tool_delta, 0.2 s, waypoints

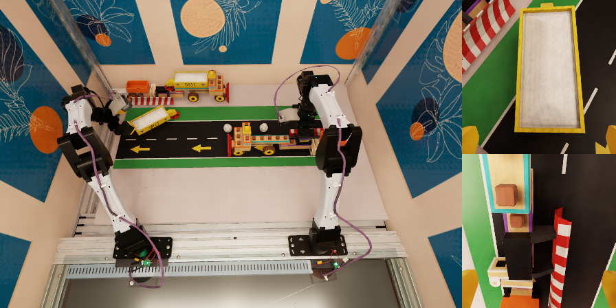R 273 828 600, 2 100 2, -5 -2 100, 93. L -424 838 652, 54 73 41, 55 5 -83, 92. Camera 943, 0 87 50, 100 0 0

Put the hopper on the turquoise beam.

R500499497501500501501 L493507506494510497501
